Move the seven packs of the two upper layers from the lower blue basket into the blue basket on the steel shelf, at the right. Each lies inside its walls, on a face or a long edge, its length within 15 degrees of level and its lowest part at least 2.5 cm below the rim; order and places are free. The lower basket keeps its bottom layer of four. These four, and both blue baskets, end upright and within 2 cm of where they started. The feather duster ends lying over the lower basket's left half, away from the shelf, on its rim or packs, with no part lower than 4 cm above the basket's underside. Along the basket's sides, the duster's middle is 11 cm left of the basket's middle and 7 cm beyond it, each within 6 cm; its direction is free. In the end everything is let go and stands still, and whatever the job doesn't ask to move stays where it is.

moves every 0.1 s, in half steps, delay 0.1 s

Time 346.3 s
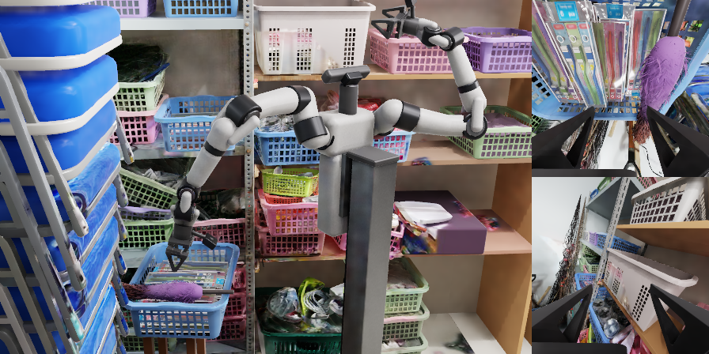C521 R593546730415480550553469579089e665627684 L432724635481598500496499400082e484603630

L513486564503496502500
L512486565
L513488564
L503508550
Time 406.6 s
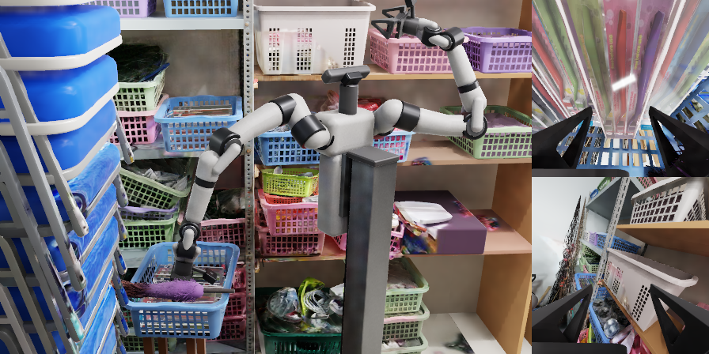C521 R593546730415480550553469579089e665627684 L428759635479598500502501400087e470632647

L507510500499500497468
L506500499498500499480
L503500499498500499485
L501498498500500500485
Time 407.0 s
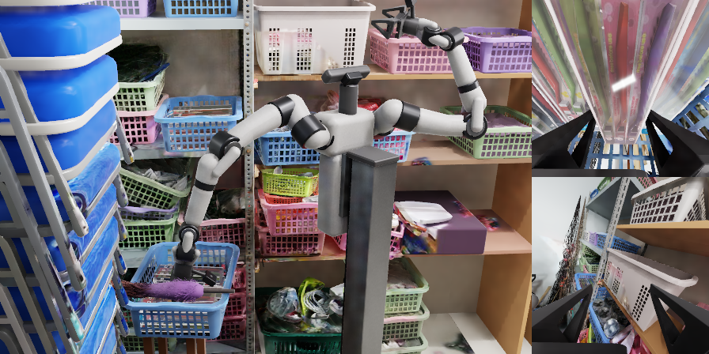C521 R593546730415480550553469579089e665627684 L428760636480598500502500400071e470632647

L503500499500500500485
L499470494
L496442495
L490410493
L484392492
L488386492
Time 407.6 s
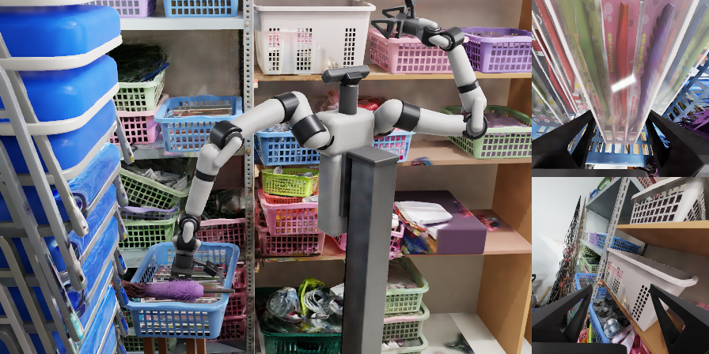C521 R593546730415480550553469579089e665627684 L429746636481598500502501400071e473621642

L492390497
L492408497
L491424496
L498460496
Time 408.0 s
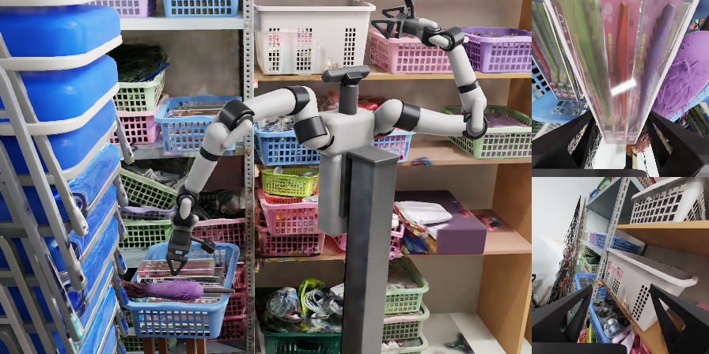C521 R593546730415480550553469579089e665627684 L428728636480598501502501400071e480607635

L499486497
L502498497
hold
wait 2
L506466523
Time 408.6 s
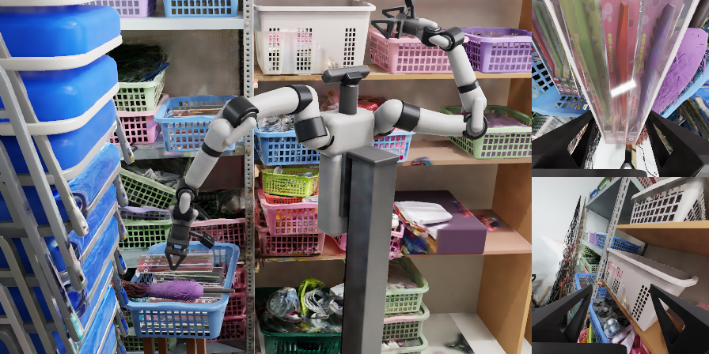C521 R593546730415480550553469579089e665627684 L428726636479598501502501400071e484604631

L508432549501500498490
L502406566
L492396569506500506490
L498398571507500504490
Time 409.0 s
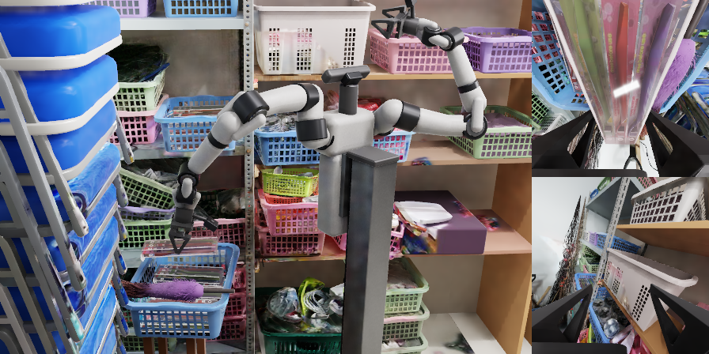C521 R593546730415480550553469579089e665627684 L431711647481598500501500400071e491599625

L502400569506498502490
L503400572506498502490
L503400572506498502490
L505400571
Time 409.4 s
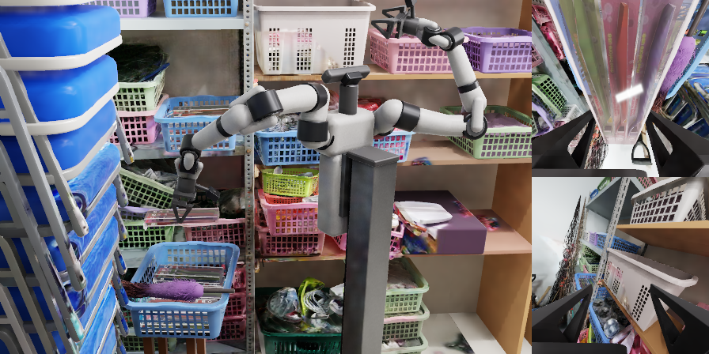C521 R593546730415480550553469579089e665627684 L432691661481598502502503400071e499596618

L505402571505500503490
L507402572
L507402569504500501490
L507402572
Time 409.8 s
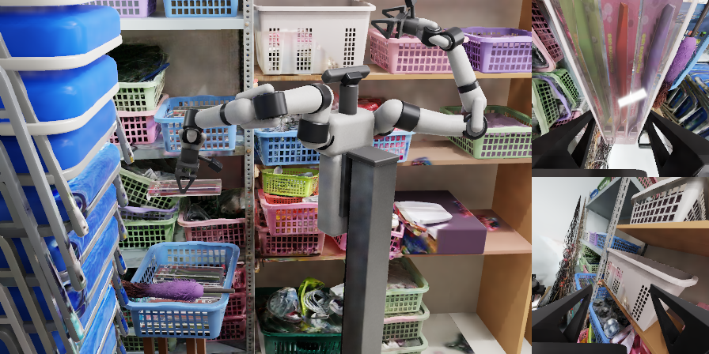C521 R593546730415480550553469579089e665627684 L433672675480598504503505400071e502595616

L508404575504500501490
L510404579506502502490
L507402577
L508402575504500501490
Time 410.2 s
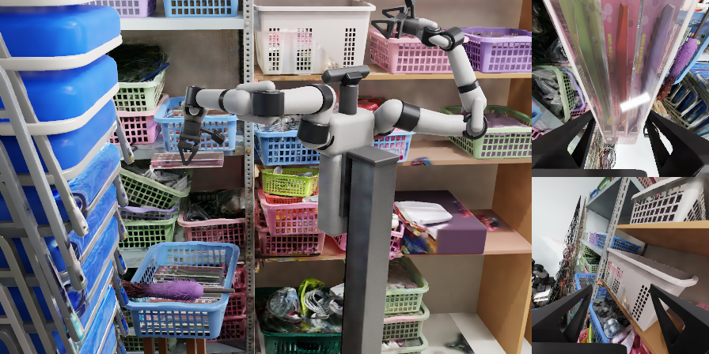C521 R593546730415480550553469579089e665627684 L435653688479598506503507400071e500593619

L510402579
L505406578504500501490
L506410581
L505434578504500501490
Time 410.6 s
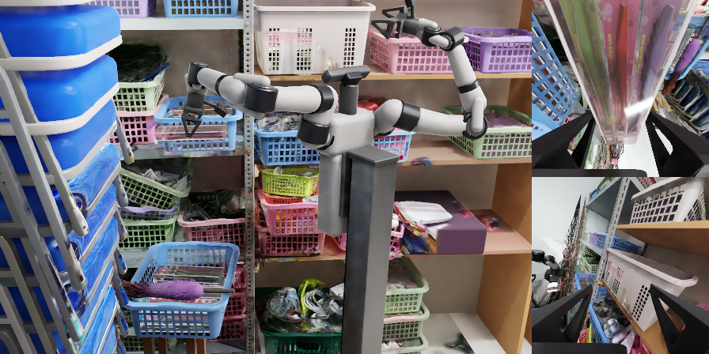C521 R593546730415480550553469579089e665627684 L437634704479598508503508400071e494590625

L505454575
L502464569503500499490
L501474549
L502486552504502498490
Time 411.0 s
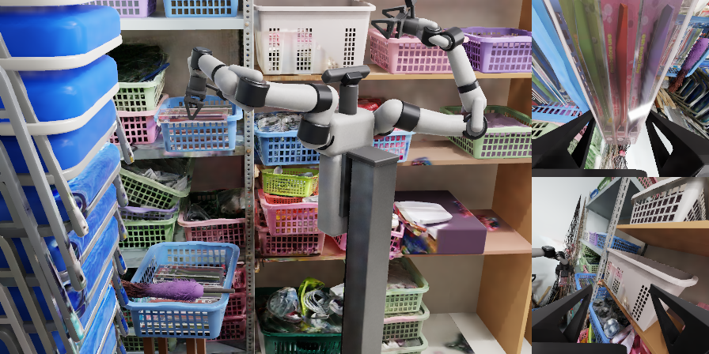C521 R593546730415480550553469579089e665627684 L438626717478597510501511401071e489588633

L499494562504500498490
L499490577
L502494559
L499498555503500499490
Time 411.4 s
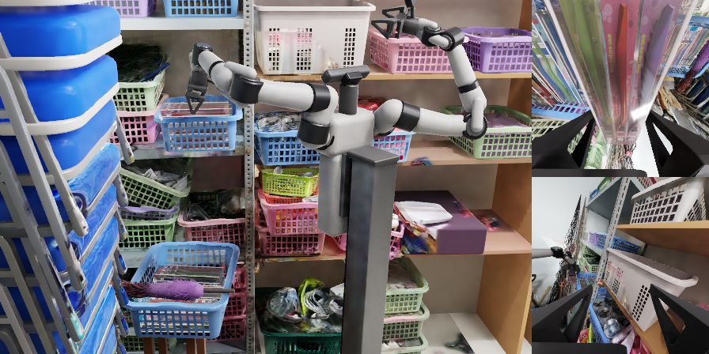C521 R593546730415480550553469579089e665627684 L438624729480597512500513401071e485588641

L495500564
L497498577504498501490
L503502560
L499502555e497492548
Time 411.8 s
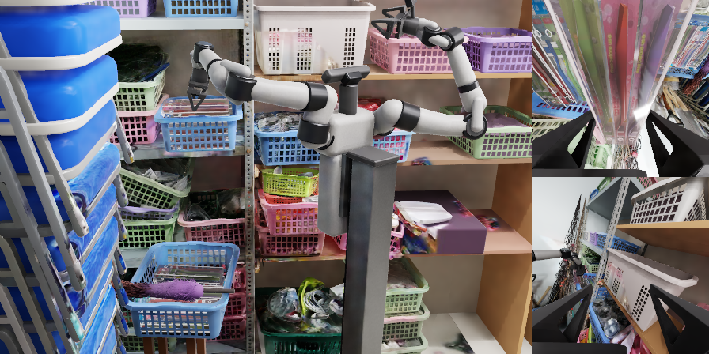C521 R593546730415480550553469579089e665627684 L438624740479597513502514401071e482588650

L493498565506498499490e497492558
L501492582507502500490
L509488566506504502490
L504496563
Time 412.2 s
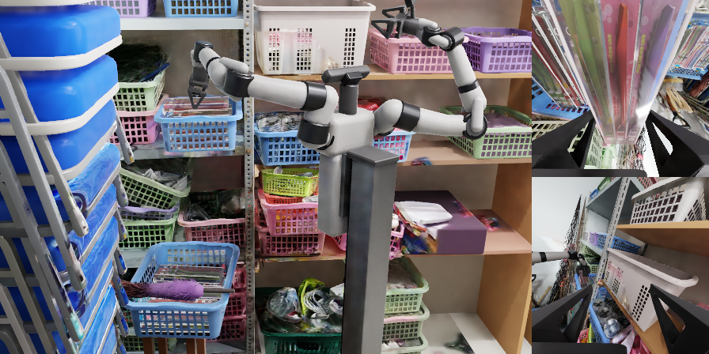C521 R593546730415480550553469579089e665627684 L438624753479597515501515401071e480588661

L493502565506498499490
L495502576
L504504558e507498555
L505518554e510500557
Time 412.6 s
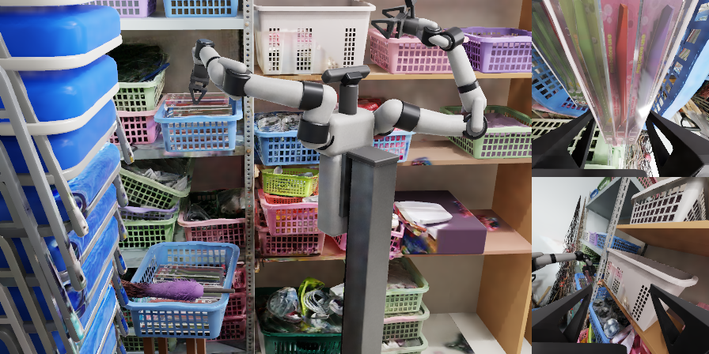C521 R593546730415480550553469579089e665627684 L436625765479596516502517401071e479589672

L502524562499500502490
L503518557
L509540540495504497490
L501556520491500496490
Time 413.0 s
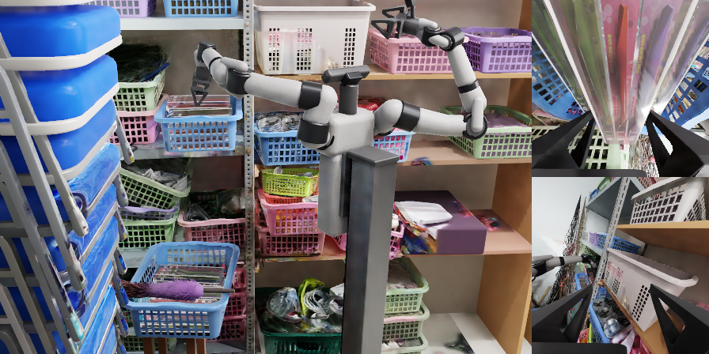C521 R593546730415480550553469579089e665627684 L437630774479597514501515401071e480591682

L498558511491500499490e506510528
L500556507491500499490e508506524
L504524512497500501514
L507498514503502499509
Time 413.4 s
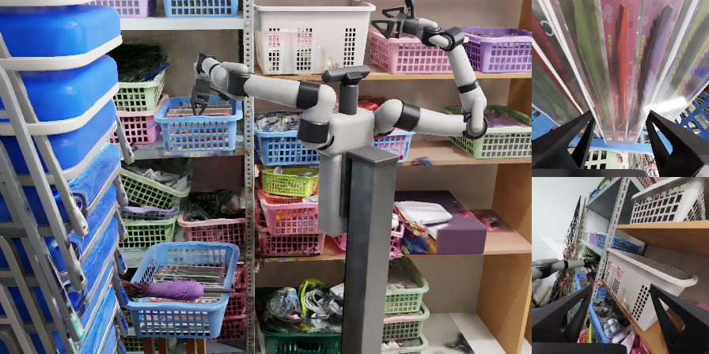C521 R593546730415480550553469579089e665627684 L436641774479598506503507400072e481593686

L502494508503500499507
L499496504
L501498506
L503498507
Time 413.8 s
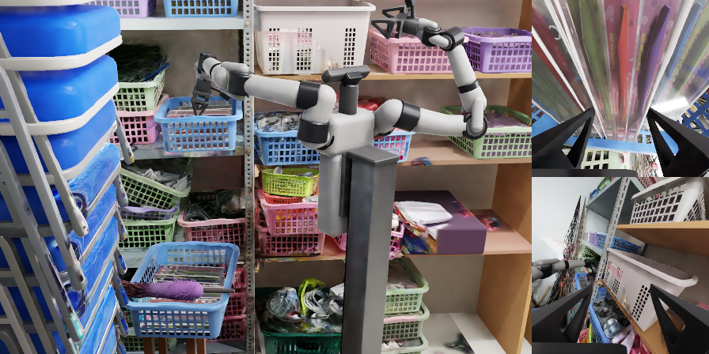C521 R593546730415480550553469579089e665627684 L436640774479598506503507400079e481592687

L502462501510500499500
L501428496514500500500
L497412491518500502500
L496420488516500501500
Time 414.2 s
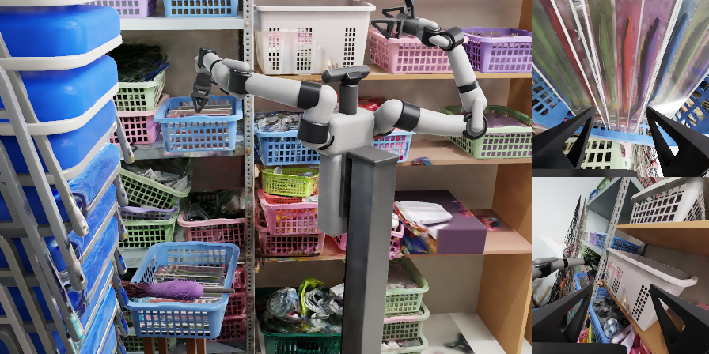C521 R593546730415480550553469579089e665627684 L436629774478597515503515401079e482590685

L498460492507500500500
L499490494
L501502496
L501504498
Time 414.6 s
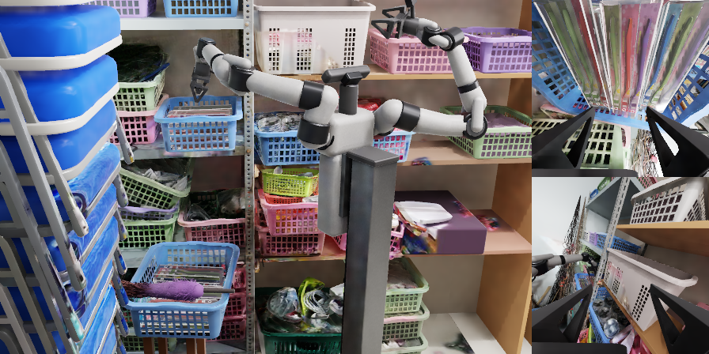C521 R593546730415480550553469579089e665627684 L436624774478596518502519402079e482587680

L501504498
L501504498
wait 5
L501500469
L499500440498500499500
L491492438
L487484436502496501500
L497490433
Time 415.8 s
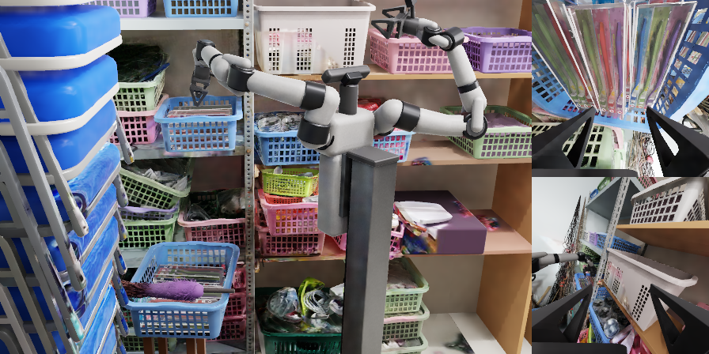C521 R593546730415480550553469579089e665627684 L436625762479597516502516401079e482586671

L497492428499500502500
L493490450e517484461
L494490451e518484462
L502490443502500501500
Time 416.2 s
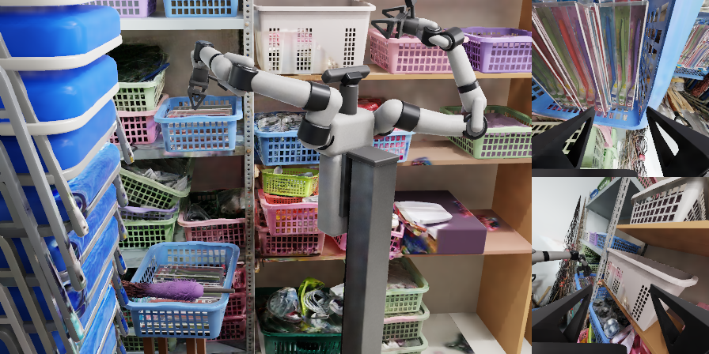C521 R593546730415480550553469579089e665627684 L436626750479597513502514401079e484584660

L497486428500498500500
L491490448
L496494449
L501498438497502501500
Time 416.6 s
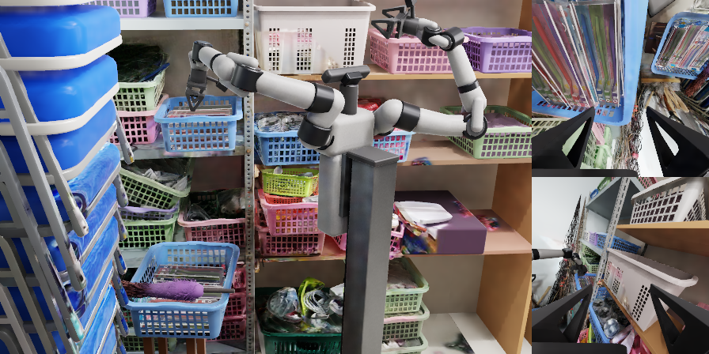C521 R593546730415480550553469579089e665627684 L436625739480597513503514401079e487583651

L500494425
L495490446
L497498447499498502500
L502508439496500502500
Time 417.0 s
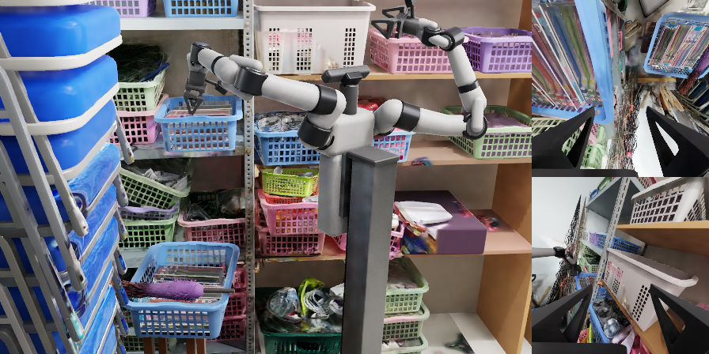C521 R593546730415480549553469579089e665627684 L436625727480597513502513401079e490584642

L498510424
L492500447
L495516453497500501500e519502475
L502536451494502501500e519506472
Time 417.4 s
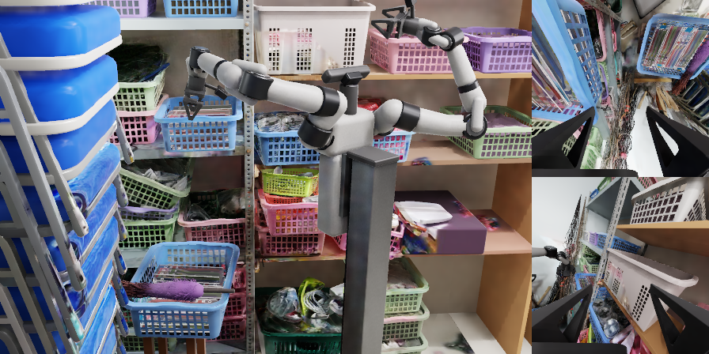C521 R593546730415480549553469579089e665627684 L437629715480598510502510401079e493585634

L500540447
L497514469502502504500
L498530474
L498550477499502502500
